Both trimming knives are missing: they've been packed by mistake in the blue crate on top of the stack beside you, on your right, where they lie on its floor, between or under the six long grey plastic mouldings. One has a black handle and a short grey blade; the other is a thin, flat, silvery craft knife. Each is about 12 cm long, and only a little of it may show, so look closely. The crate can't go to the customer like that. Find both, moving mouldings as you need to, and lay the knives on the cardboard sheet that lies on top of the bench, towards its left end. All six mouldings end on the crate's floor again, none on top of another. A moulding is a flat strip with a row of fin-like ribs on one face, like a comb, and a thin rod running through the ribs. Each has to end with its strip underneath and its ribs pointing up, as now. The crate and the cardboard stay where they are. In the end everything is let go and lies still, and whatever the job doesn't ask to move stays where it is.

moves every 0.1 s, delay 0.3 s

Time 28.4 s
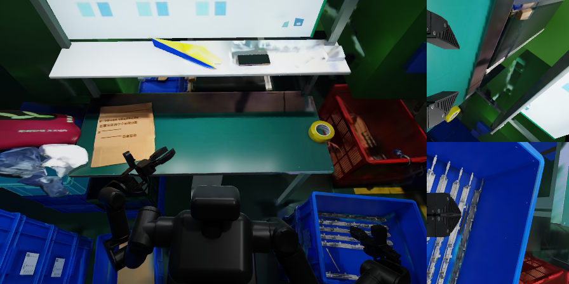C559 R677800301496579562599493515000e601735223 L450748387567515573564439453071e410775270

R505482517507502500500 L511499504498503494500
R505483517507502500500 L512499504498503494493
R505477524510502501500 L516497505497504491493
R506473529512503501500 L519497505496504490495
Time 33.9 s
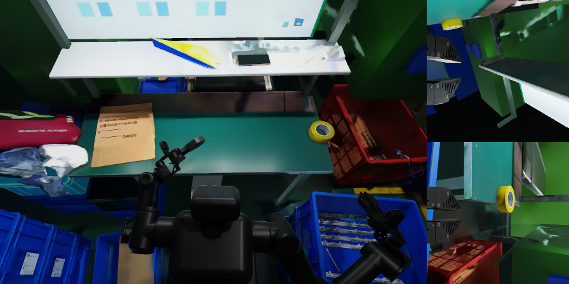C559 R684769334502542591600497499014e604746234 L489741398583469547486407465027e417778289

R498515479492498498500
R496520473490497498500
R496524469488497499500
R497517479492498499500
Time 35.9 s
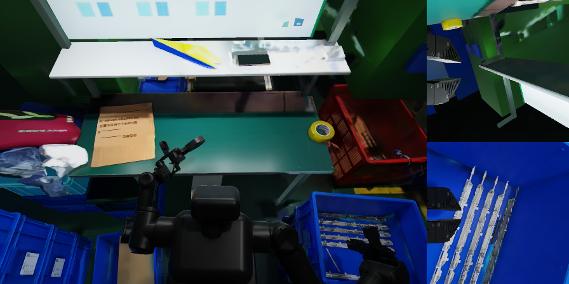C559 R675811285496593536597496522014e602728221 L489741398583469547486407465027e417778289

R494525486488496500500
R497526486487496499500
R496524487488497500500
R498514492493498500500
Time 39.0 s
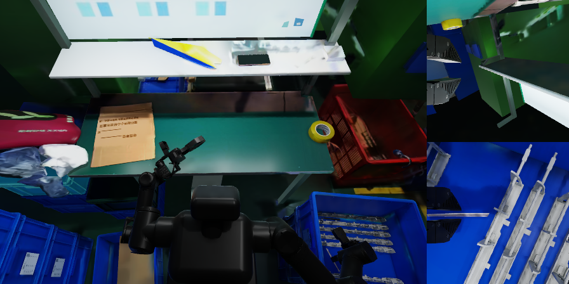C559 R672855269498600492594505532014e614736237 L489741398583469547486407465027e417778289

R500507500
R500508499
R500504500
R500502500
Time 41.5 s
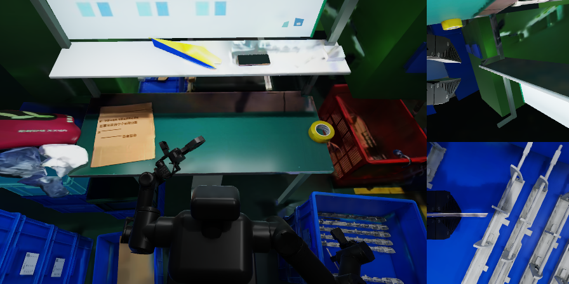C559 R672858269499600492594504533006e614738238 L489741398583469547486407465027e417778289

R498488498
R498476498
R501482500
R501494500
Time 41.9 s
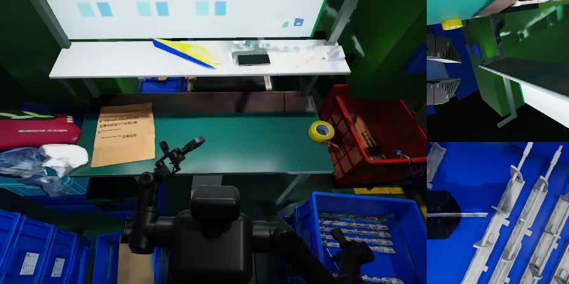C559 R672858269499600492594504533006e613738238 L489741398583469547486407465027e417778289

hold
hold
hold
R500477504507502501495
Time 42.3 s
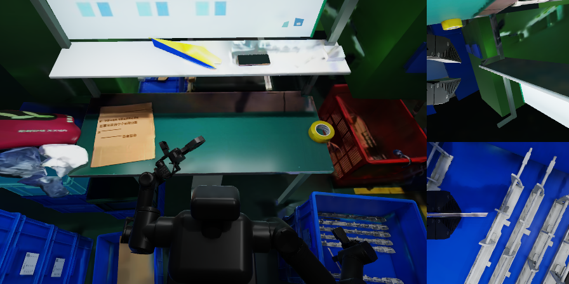C559 R672852269499600492594504533006e613734234 L489741398583469547486407465027e417778289

R501455509513504501495
R507446512516505500495
R507447517517504500495
R508450522517504499495
R509452526517504500495
R509454530518503500495
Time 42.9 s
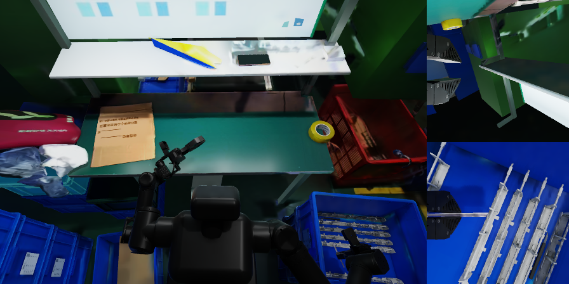C559 R672836274497599511596500528006e608729226 L489741398583469547486407465027e417778289

R510455532518503499495
R509457536518504500495
R510458539518504500495
R510460540518504500495
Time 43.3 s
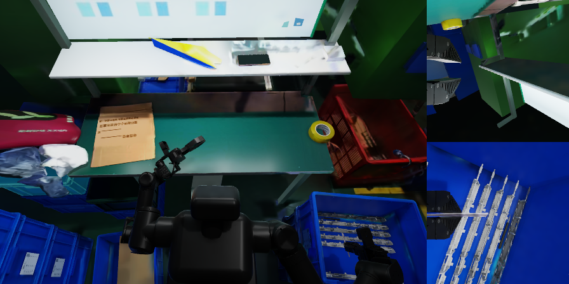C559 R675816285497593536597494522006e603728221 L489741398583469547486407465027e417778289

R509461541518504500495
R508463542518504500495
R508463543518504500495
R508464544517504501495
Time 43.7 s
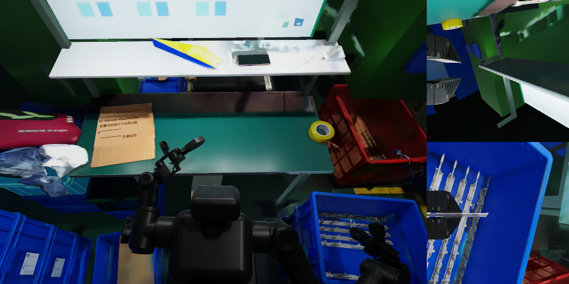C559 R678799301500581558598490515006e601732222 L489741398583469547486407465027e417778289

R508465545517504501495
R507465547518504501495
R506465547518505502495
R505465547517505502495
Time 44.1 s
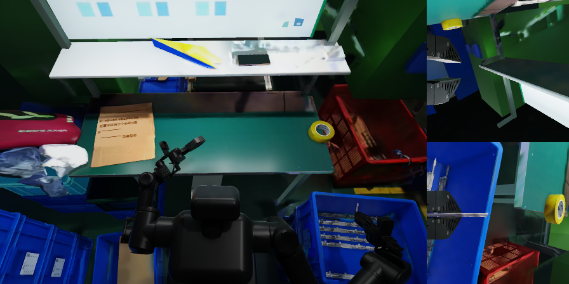C559 R682785318503564576599489505006e601739226 L489741398583469547486407465027e417778289

R504465547517505502495
R503467548517505502495
R502468549517505503495
R501468549517505503495
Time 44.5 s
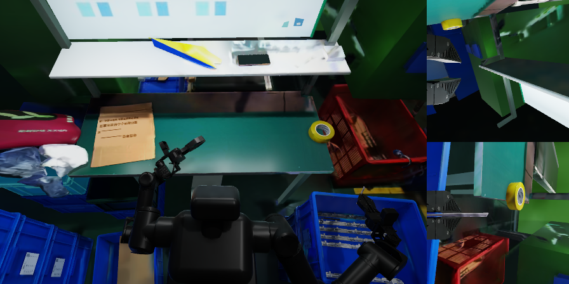C559 R685771336509544589599491495006e603747233 L489741398583469547486407465027e417778289

R501467549517505503495
R499468549516505504495
R498467550516505505495
R497479531510502503495
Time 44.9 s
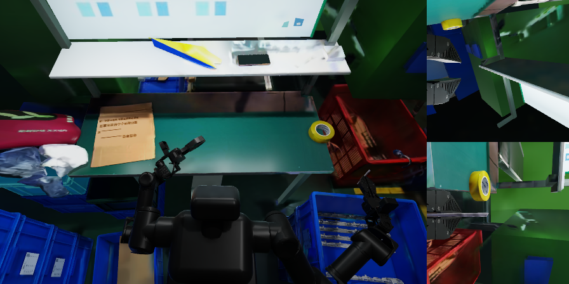C559 R687757357517519597599499483006e603756245 L489741398583469547486407465027e417778289

R497492511504500501495
hold
hold
hold
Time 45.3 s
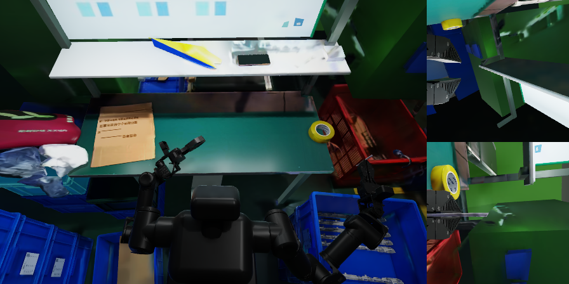C559 R687748369521507598598506479006e603761255 L489741398583469547486407465027e417778289

hold
hold
hold
hold
R497501504500499501495e501500501
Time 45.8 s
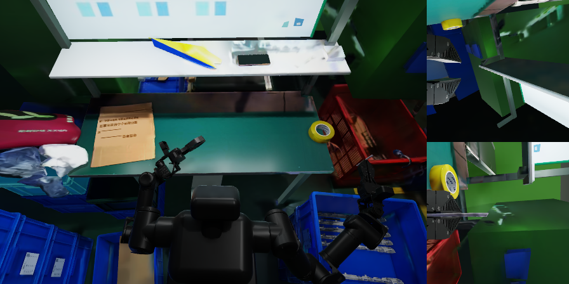C559 R687748370521506598598506479006e603761255 L489741398583469547486407465027e417778289

R489501515502497503495e501501505
R477501529504495507495e501503511
R464501542505492511495e501505517
R449500554506489514495e502505522
R436496563507486516495e502505526
R422495567506484518495e502505530
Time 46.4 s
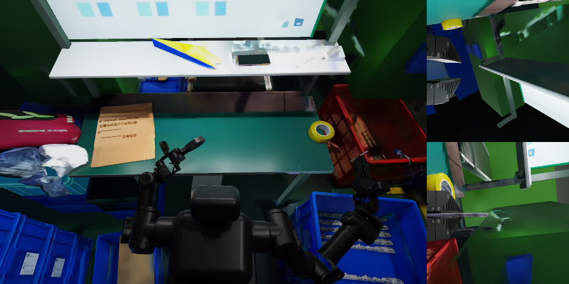C559 R680749378516503599598514484006e603762258 L489741398583469547486407465027e417778289

R411492567505482520495e501504533
R397489565503479520495e501503536
R387485559501477520495e501501538
R378482550499475520495e501499538
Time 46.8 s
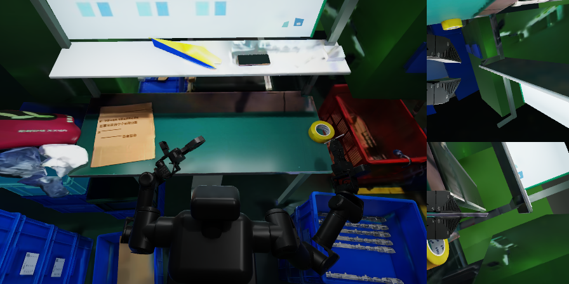C559 R653748403496495600591540505006e604764269 L489741398583469547486407465027e417778289

R373482538497474518495e501496538
R370483525494473515495e500495537
R370485510492472513495e500493536
R375486496491472510495e500491534
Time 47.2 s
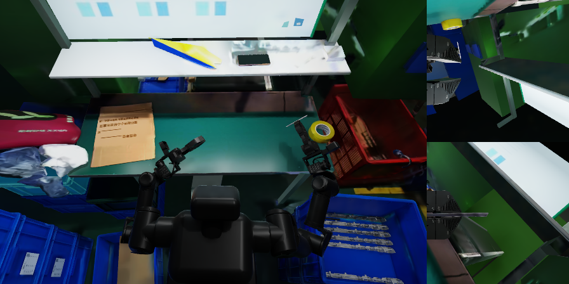C559 R606742426466489594568566532006e604764284 L489741398583469547486407465027e417778289

R383491484490473507495e500490532
R394493474490474505495e500489529
R406497467490476502495e500488526
R420501463490478500495e500489523
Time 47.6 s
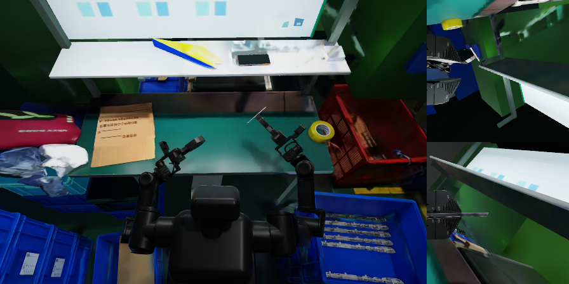C559 R548736428431491572535583543006e604761299 L489741398583469547486407465027e417778289

R434503462491480499495e500489520
R449504465492483499495e500490516
R462504471493487498495e500492512
R474505478495491498495e501494508
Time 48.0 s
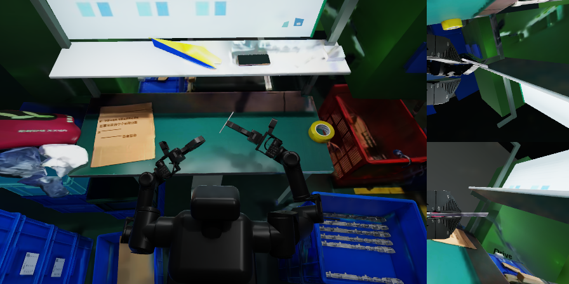C559 R517736415414497550520590539006e604757308 L489741398583469547486407465027e417778289

R486503487498495499495e501496504
R495502494e501498501
hold
hold
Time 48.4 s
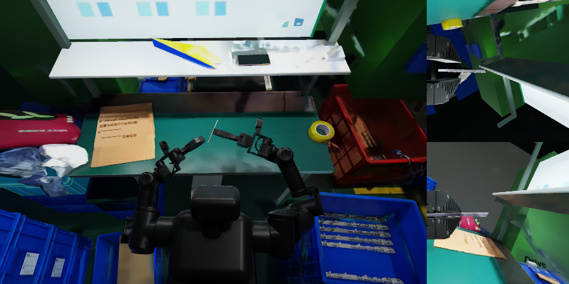C559 R502738404406502535515593534006e604754313 L489741398583469547486407465027e417778289

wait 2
L506498502
L512496504
L514495503
L511496502
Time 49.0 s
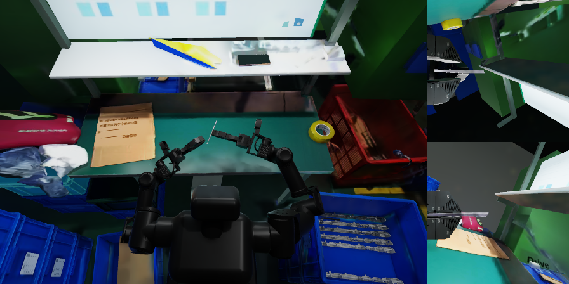C559 R501738403406503534515593534006e604754313 L490741398583470547486407465027e417778290

L509497502
L508497502e496498504
L507497502e494497504
L507498500
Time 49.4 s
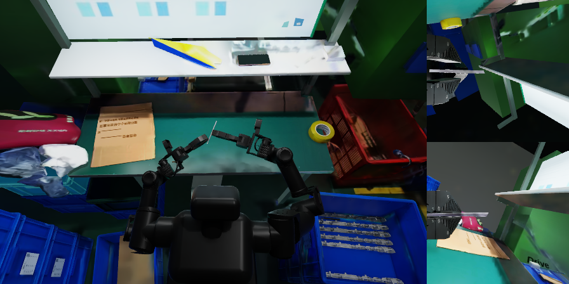C559 R501738403406503534515593534006e604754313 L494740399583470547486407465027e419778291

L507497500
L506498501
L504498501500501499474
L502499500500500499474
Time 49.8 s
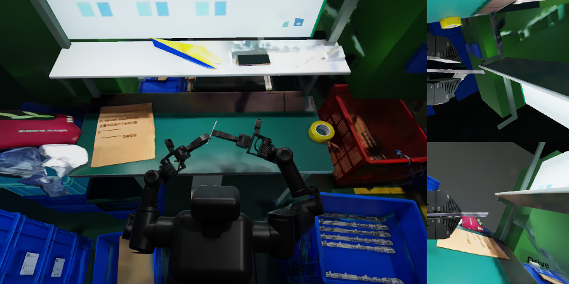C559 R501738403406503534515593534006e604754313 L496739400583470547486407465027e419778293

L501500500500500500483
Le496499500
hold
hold
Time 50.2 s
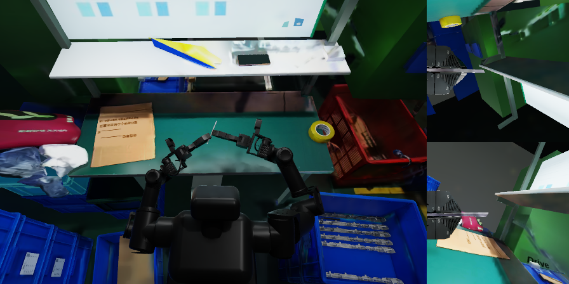C559 R501738403406503534515593534006e604754313 L497739400583469547485408465005e419778293

hold
hold
hold
hold
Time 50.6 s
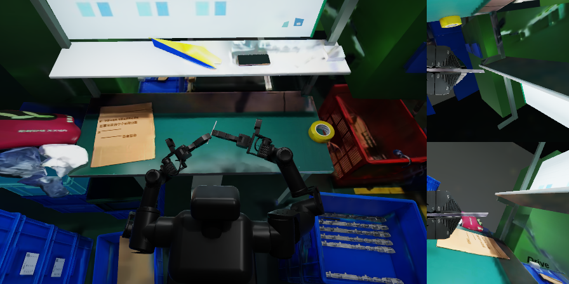C559 R501738403406503534515593534006e604754313 L497739400583469547485407465005e418778293

R500500500500500500519
R500500500500500500519
R500500500500500500515
R500500500500500500506
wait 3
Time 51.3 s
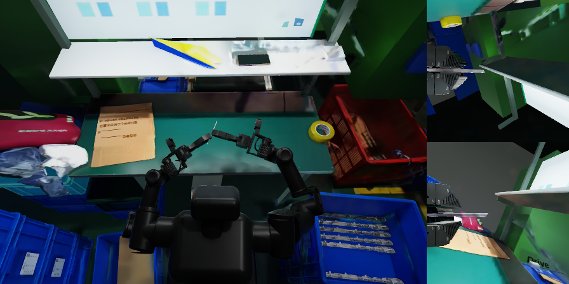C559 R501738403406503534515593534022e604754313 L498739400583469547485407465005e418778293

hold
R511499496 L485500506500499504496
R522499492 L471501512500498507496
R529499492500502499500 L464501517501496509496
R518500495 L478502510501497506496
R519501494499502498500 L477505507501497507496
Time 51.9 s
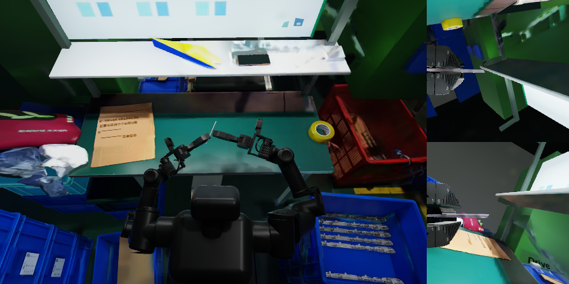C559 R504737402406502534515593534023e606753311 L494739401584472547489407465005e416777294

R527501492499502498500 L471510507501497511496
R530501493499503497500 L466510509501496512496
R530503491499504496500 L467511507501496513496
R533504490499504496500 L466513505501495514496
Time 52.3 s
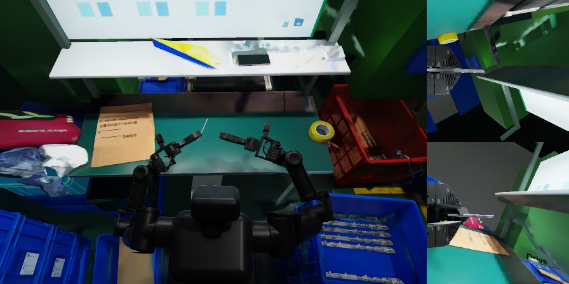C559 R513737399407504536517593533023e612751305 L484740405585481550501407463005e408772296

R528503493499504497500 L472511504500496511496
R528505492498504496500 L474511502501496511496
R532505489497505495500 L469514503501496513496
R529505492498505495500 L473511502501497511496
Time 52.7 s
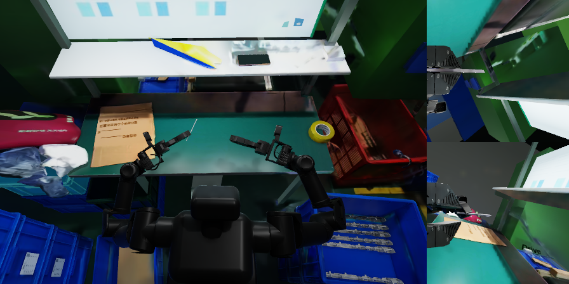C559 R525738395409509540522593531023e620745296 L470744408584496554521410462005e398766295

R528506492498505495500 L472510503501496511496
R532507490497506495500 L469514503501496513496
R527506491498505495500 L473510503501496511496
R527507490498505495500 L474510502501496511496
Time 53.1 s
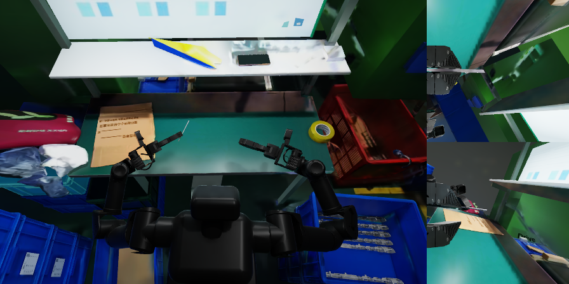C559 R537739391412516545530592526023e625740287 L459748409580509559538416461005e391761293

R531506488497506494500 L469514502501496514496
R527505491497505495500 L474510502501497511496
R527505491498505495500 L474510502501497510496e495494496
R531507489497507494500 L470514502501496513496e494493494
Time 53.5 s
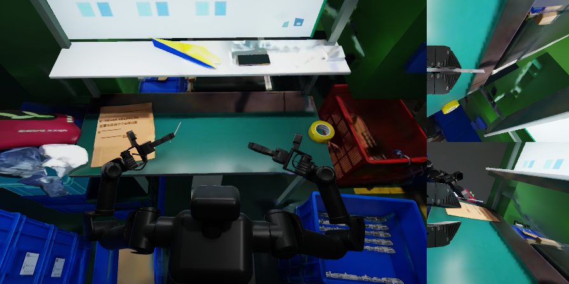C559 R548742387417524551539590520023e627738278 L447753410574522564555425462005e386756290

R526505490497506496500 L473509502501496511496
R526506489497506495500 L474509501501497511496
R531508488496507493500 L470512502501496513496
R526505490497506495500 L475509502501496510496
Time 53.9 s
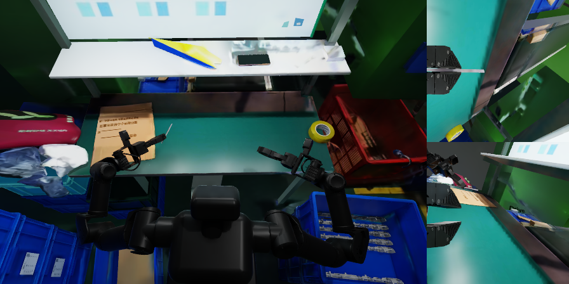C559 R560745382424533556547587512023e626739270 L435758412565533568569437464005e383753289

R526506489497506495500 L475510501501497510496
R529509486496507493500 L469513502501496513496
R525507489497506494500 L474509502501497511496
R525507488497506494500 L475510501501497511496
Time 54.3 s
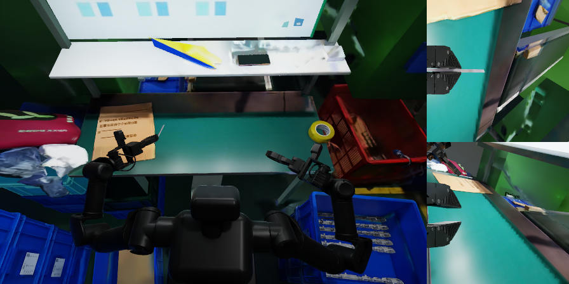C559 R572748377433543561555583502023e624739263 L423763413554543572582452467005e380749286

R529509486496507493500 L470512502501496513496
R525507488497506495500 L475510501501497510496
R525507488496506494500 L475510501501497511496
R529510485495507493500 L470513502501496513496
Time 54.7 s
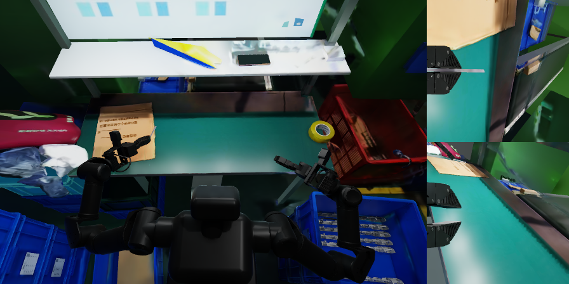C559 R582752372442551564562578493023e623739257 L412767414543550575590467471005e378746284

R523508487496506494500 L475510502501497511496
R521508488496506495500 L476513501501497509496
R523508488496506494500 L471516502501497510496
R526508487496507494500 L469519501500497510496
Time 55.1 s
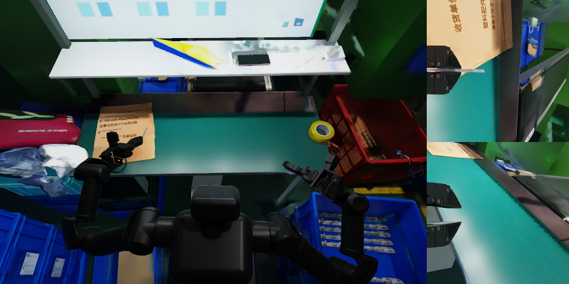C559 R593756366454561565568571481023e621738251 L399771415528555578596486476005e376743282

R524508486496507494500 L472524500500498506496
R523509486496506494500 L476529499499499502496e503506497
R523509487496506495500 L475533498499499501496
R516506492497504497500 L485520499
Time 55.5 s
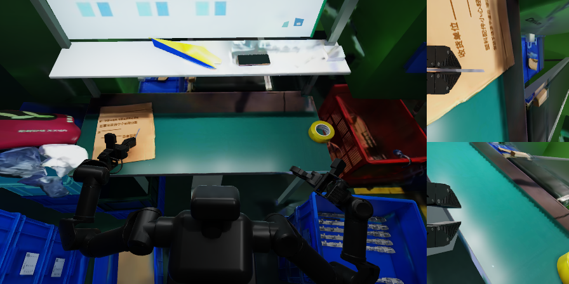C559 R602759361465568565572564472023e620737247 L388776416518556581598499479005e376742280

R519508490497505495500 L494513499
R527512485495508493500 L500510499
R522510486496507495500 L500509499
R522509487496507495500 L500505499499499500516
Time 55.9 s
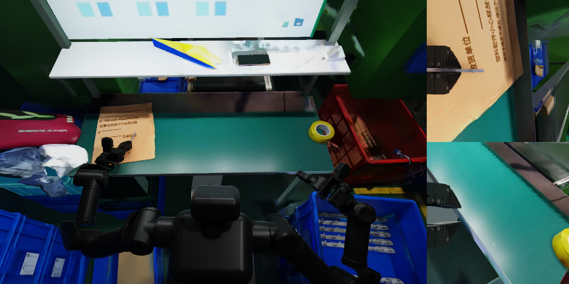C559 R609762357474573563573558464023e618737244 L381785416516557581598501480005e376744280

R528512484494508493500 L500503500499499500516
R523510487495506494500 L501501500500500499513
R519509488496506495500 L504487496500502495505
R522510487496507495500 L506474492499503491500
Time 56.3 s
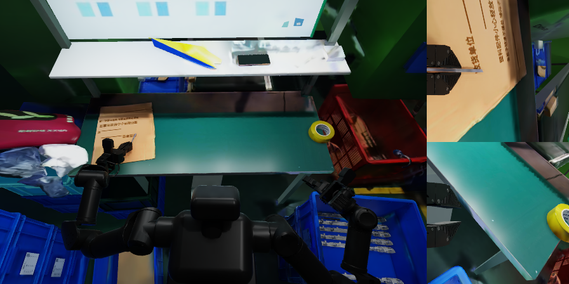C559 R619767351487579560573548452023e616737240 L381787416516557580598501480011e377744280

R523511486496507495500 L505465491499502490500
R515507491497504497500 L502478495500501494500
R517508490496505497500 L511484496500502493500
R524512486495508495500 L524484493498504488500
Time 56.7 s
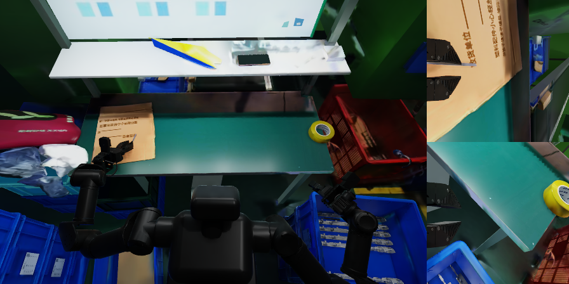C559 R628771345498584555572539443023e614736237 L383780414524556579597491477019e376743279

R523512486496508495500 L521481494499503489500
R521513486495507495500 L523485496499503489500
R523514485494507495500 L531489496499504488500
R521514486495507496500 L530492496499503489500
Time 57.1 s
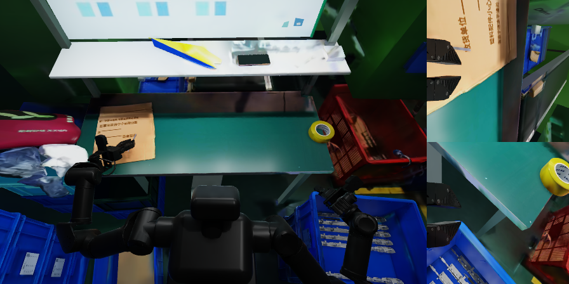C559 R637776339509587549568531434023e613736236 L390771411535553577593476473019e376742280

R522515485495508496500 L530494496498503488500
R523516484495508496500 L533492496499504487500
R521515486496508496500 L530493497499503489500
R522516486496508497500 L531494496498503489500
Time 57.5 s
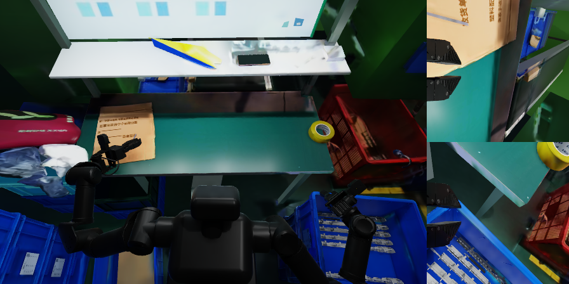C559 R644781334518589542564522426023e612737235 L401767410547548574587462470019e377744280

R522517486495508497500e500498499 L533492496498504487500
R521516487495508497500e501497499 L530493496499503488500
R520518487495508497500 L530494496499503489500e511516505
R523519485495509497500 L534492495498504488500
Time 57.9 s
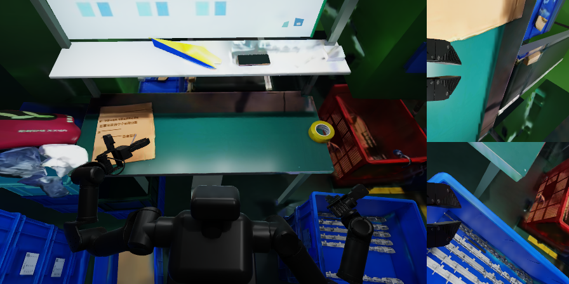C559 R655788327529590532554512417023e610738234 L417762408560539570576444466019e380749282

R520518487496508497500 L531491497499503488500
R520518489496508497500 L531492497499503488500
R521520489496509498500e504500504 L534492496498504487500
R520519490497508499500e505498504 L531493496498504489500
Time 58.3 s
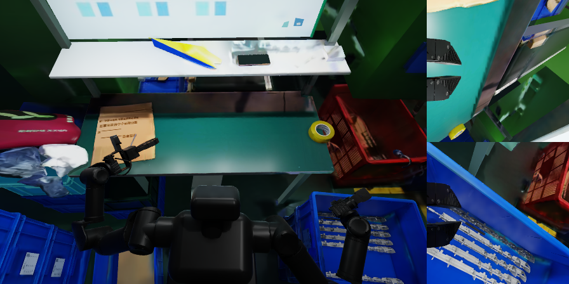C559 R662794322535591523546505411023e610738234 L428759406568530567565433464019e383754284

R520520489496508499500 L531493496499504489500
R521522489496509498500 L534492496499504487500
R519521492497508499500 L532493496498503488500
R518522493498509500500 L532493496498503488505
